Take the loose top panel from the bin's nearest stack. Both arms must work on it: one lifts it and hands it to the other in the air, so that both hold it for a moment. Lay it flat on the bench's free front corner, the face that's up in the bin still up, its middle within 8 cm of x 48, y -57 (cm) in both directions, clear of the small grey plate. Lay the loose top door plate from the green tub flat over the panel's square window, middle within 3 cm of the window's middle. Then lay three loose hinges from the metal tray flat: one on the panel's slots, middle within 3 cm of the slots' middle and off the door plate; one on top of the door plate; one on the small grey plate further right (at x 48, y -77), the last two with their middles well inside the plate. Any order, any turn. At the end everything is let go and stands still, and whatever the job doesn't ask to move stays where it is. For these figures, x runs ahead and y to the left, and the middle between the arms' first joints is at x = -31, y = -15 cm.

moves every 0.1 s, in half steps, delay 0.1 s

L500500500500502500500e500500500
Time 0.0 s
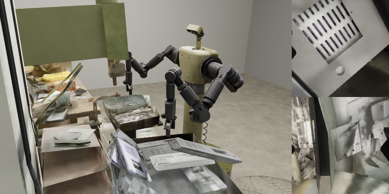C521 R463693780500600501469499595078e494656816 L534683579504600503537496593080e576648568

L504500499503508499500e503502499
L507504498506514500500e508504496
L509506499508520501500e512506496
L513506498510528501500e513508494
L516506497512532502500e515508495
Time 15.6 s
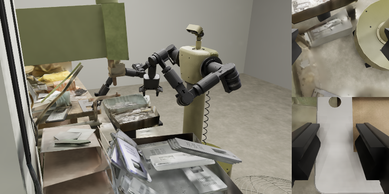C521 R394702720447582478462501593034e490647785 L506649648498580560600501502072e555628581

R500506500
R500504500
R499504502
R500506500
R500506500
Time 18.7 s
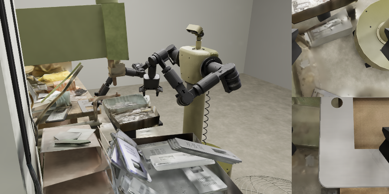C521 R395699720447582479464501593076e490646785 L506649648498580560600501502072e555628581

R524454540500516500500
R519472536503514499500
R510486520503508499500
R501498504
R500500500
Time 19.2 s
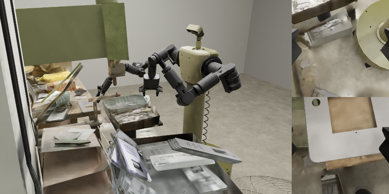C521 R399690728445582486475500597076e490647789 L506649648498580560600501502072e555628581

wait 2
R504510512498504499500e504510508
R521534548498516495500e515534522
R545564595499532491500e529558538
R567588634500546489500e544576554
R586592658501556490500e559582566
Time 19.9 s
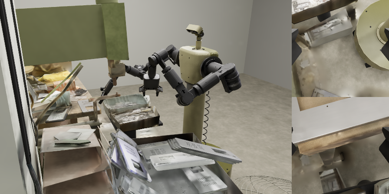C521 R405699742447584494493503600076e494655795 L506649648498580560600501502072e555628581

R598582671505560493500e568578571
R605566669505558498500e574570573
R600548653506550502500e571556568
R583530619506538502500e557538554
R553516570504524501500e535520532
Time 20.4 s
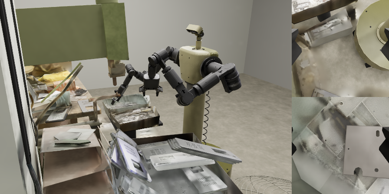C521 R431716784453586523544500590076e511673811 L506649648498580560600501502072e555628581

R520506526502508501500e514508514
R505502504
hold
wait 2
R497510501499500496500
R497518501499500491500
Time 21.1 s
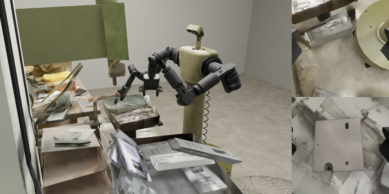C521 R435717791455585527551499586076e514675815 L506649648498580560600501502072e555628581

R498514499501500492500
R496512499501498492500
R496514499501498492500
R498514499500500494500
R498512499500500494500
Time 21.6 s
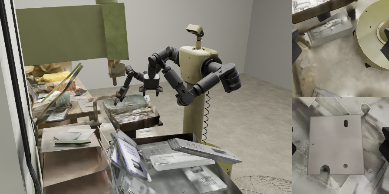C521 R434721791462588527550495586076e512673814 L506649648498580560600501502072e555628581

R498510499500500494500e486490503
R498508499499500496500e488490504
R497508501501498496500
R498508499501500496500
R498508499499500496500
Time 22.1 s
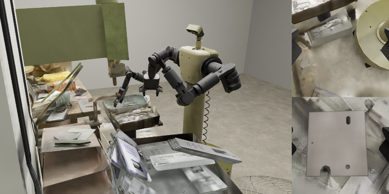C521 R434724791466590528549492587076e510672813 L506649648498580560600501502072e555628581

R498506499
R500506500501500496500
R500504500
R498502499
R498504499499498497500
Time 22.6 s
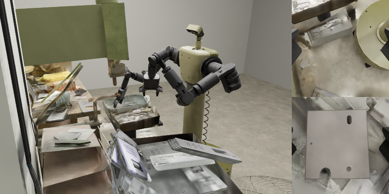C521 R434726791469591528549490587076e509671812 L506649648498580560600501502072e555628581

R500504500
R500504500501500498500
R500506500
R497504501499500496500
R498504499
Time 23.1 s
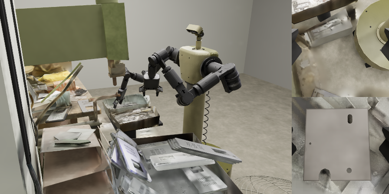C521 R434727791471592528548489587076e508671812 L506649648498580560600501502072e555628581

R498502499
R500504500501500498500
R500506500
hold
hold
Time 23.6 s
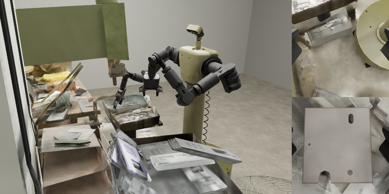C521 R433728791473592528548488587076e507670811 L506649648498580560600501502072e555628581

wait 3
R500502500501500498500
R500504500
R501504498
R502506501
R502506501
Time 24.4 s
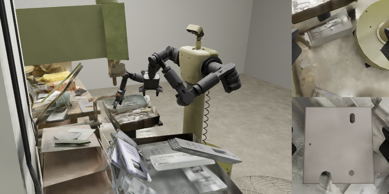C521 R433729791473592528548488587076e507670810 L506649648498580560600501502072e555628581

R502506501
hold
R502502501
R502504501
R502506501
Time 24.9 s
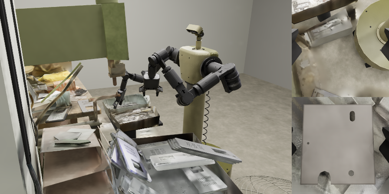C521 R434730791473592528548488587076e508671810 L506649648498580560600501502072e555628581

R500506500
R500504500
R500504500
R502504501
hold
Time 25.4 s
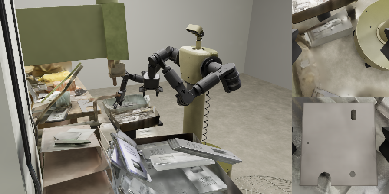C521 R434731791473592528548488587076e508671810 L506649648498580560600501502072e555628581

hold
hold
hold
R500500500500500500479
R499502502500500500479
R500500500500500500485
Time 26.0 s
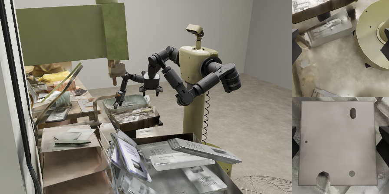C521 R434731791473592528548488587070e508671811 L506649648498580560600501502072e555628581

R500500500500500500488
R500500500500500500488
R500500500500500500488
R500484500
R500466500
R493442495500496500490
R489426490498494499490
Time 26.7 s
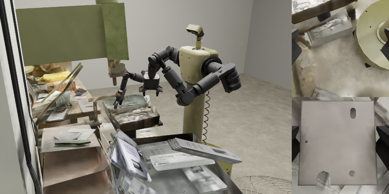C521 R434726791473592528547487587068e507669810 L506649648498580560600501502072e555628581

R472428466497484503490
R457434448495474507490
R450436439495472507490
R448438437495470507490
R447440434495468507490
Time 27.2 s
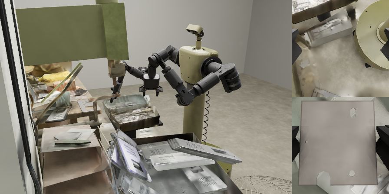C521 R424708780465592519529492595068e498661807 L506649648498580560600501502072e555628581

R447440434495470507490
R449438435495470507490
R448438437495470507490
R458452451496476505490
R472466465499484504490
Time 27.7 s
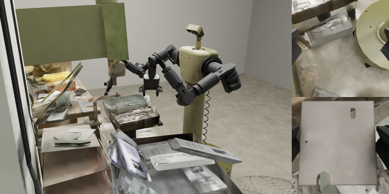C521 R410692763456590504501496600068e491652802 L506649648498580560600501502072e555628581

R487484483499492502490
R496494494
hold
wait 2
R495502496e499500497
R479504482497496501490e498494489
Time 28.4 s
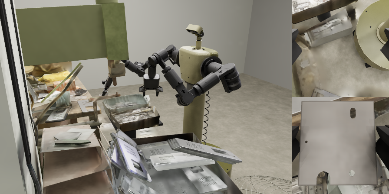C521 R408689759455589501495497600068e489648799 L506649648498580560600501502072e555628581

R460508464495488502490e495488477
R445512451495484502490e493480468
R439516440495482502490e490474458
R439518433494480504490e491470454
R444522431496480505490e493468455
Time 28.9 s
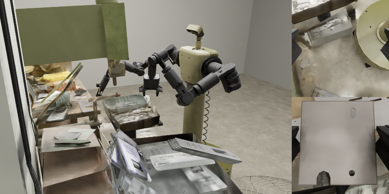C521 R395693747454588491481500598068e487644792 L506649648498580560600501502072e555628581

R453524430498480506490e493466453
R464522436498480506490e496468458
R475524446501484504490e498472465
R483516458501488504490e499476472
R492508474499492502490e499486485
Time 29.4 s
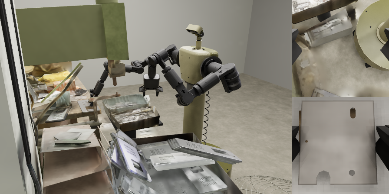C521 R384699731452586482464500593068e486637782 L506649648498580560600501502072e555628581

R497504490e500494494
hold
hold
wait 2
R498510499
R496520499
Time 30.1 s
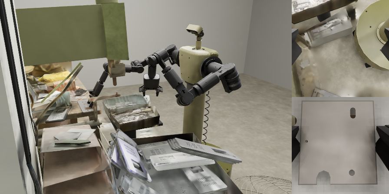C521 R384700729452586481462500592068e486635780 L506649648498580560600501502072e555628581

R498514499500500500514
R500504500500500500511
R499500502500500500509
R500500500500500500505
hold
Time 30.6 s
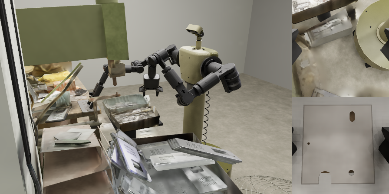C521 R383703729453586481462500592075e486635780 L506649648498580560600501502072e555628581

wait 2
R502488501
R502474501
R517458500500492500494
R534444500500486500494
R553446500500480500481
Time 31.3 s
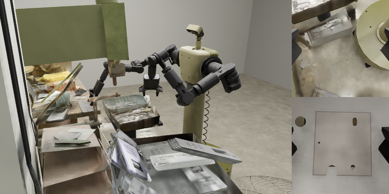C521 R386695728453586478458500591073e486636782 L506649648498580560600501502072e555628581

R566452500500474500485
R552468502500480500486
R535478502500486500500
R518490502500494500500
hold
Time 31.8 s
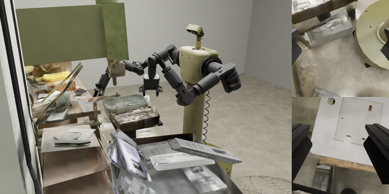C521 R398685728457585471443500582051e487642790 L506649648498580560600501502072e555628581

hold
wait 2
R503502499500496500500e499500502
R512510491504486501500e500504511
R525520483507474505500e501508520
R540530476509462505500e504516529
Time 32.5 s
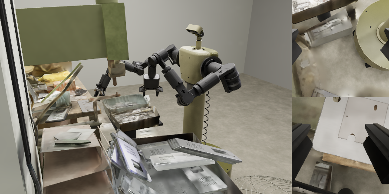C521 R401686727459586469437498577050e487643792 L506649648498580560600501502072e555628581

R559540472511452506500e505518538
R578552471511444506500e509520546
R599564474509436503500e509520552
R618574479510432501500e512518555
R636578487509430499500e514516556
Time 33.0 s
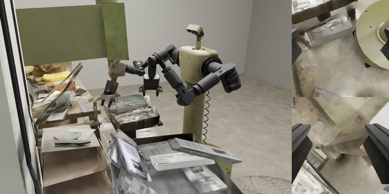C521 R422700719474587459407488533050e489648804 L506649648498580560600501502072e555628581

R650578496506430496500e515514559
R661576507501432490500e517512559
R668570518498436487500e518510557
R663558527497442486500e518506555
R654546532495450485500e518504551
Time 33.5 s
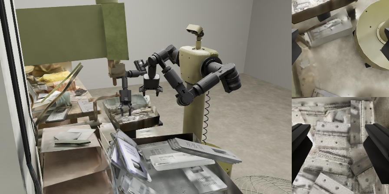C521 R464719720509588454405493469050e493651819 L506649648498580560600501502072e555628581

R637532532493458485500e516502544
R613522530492468487500e512502536
R583512523493478489500e511500527
R546506514498488495500e505500515
R517502506e501500504
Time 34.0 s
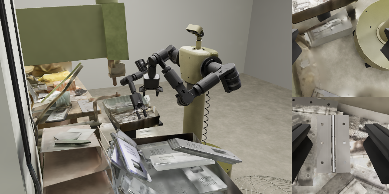C521 R494726728533583456420500440050e497652828 L506649648498580560600501502072e555628581

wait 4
R500502500
R500504500
R498504499
R500506500
R500506500
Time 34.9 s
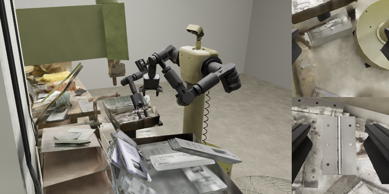C521 R495727728533583456420500439050e497652829 L506649648498580560600501502072e555628581

R500504500
R500504500
R498506499
R500506500
R500506500
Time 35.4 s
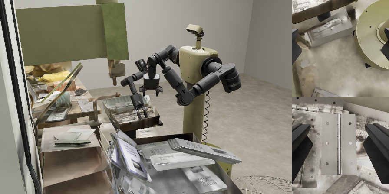C521 R495728728533583456420500440050e497652829 L506649648498580560600501502072e555628581

R500506500
R500506500
hold
hold
R500504500
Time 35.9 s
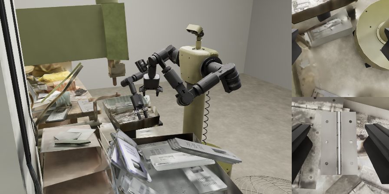C521 R495729728533583456420500440050e497653829 L506649648498580560600501502072e555628581

R500506500
R500506500
R500504500
hold
hold
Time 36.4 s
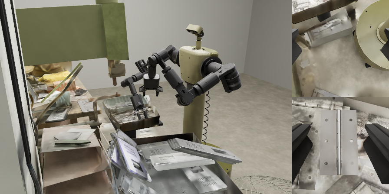C521 R495730728533583456420500439050e498653829 L506649648498580560600501502072e555628581

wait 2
R500500500500500500476
R500500500500500500476
R500500500499500497485
R500502500500500500490
R500502500500500500490
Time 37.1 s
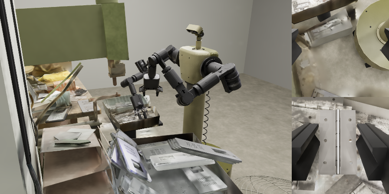C521 R495730728534583455420500440037e498653829 L506649648498580560600501502072e555628581

R499502502500500500490
R499482502
R500462500
R487440502500504500490
R473424505500510500490
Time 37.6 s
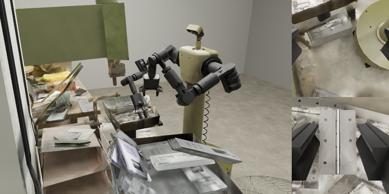C521 R495725728533583456420500440037e497651830 L506649648498580560600501502072e555628581

R445428512498520499490
R424434517498530499490
R416436521500534500490
R414436520500534500490
R414436520500532500490
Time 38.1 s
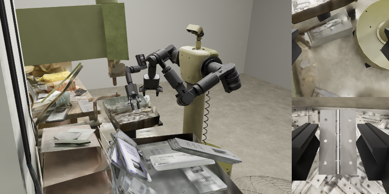C521 R477706732522583449408501462037e494642836 L506649648498580560600501502072e555628581

R415436518499532502490
R433450514499526502490
R452464510500518500490
R476482506500508500490
R495496502
